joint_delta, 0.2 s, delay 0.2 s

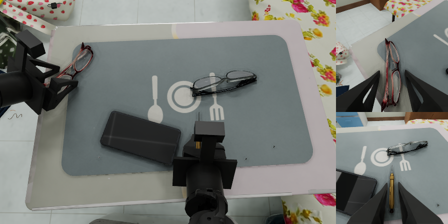R joints 14 -24 38 115 -37 -29 -46, 409 -51 18, 76 6 -64, 8 -100 0, 25. L joints -10 3 13 -103 -31 34 59, 511 256 15, 58 -42 -70, -55 -83 4, 57. Camera 320 -7 494, 28 5 -96, 13 -99 -2

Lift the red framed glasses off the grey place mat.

R499500497501496498502501 L500500500500500499498484
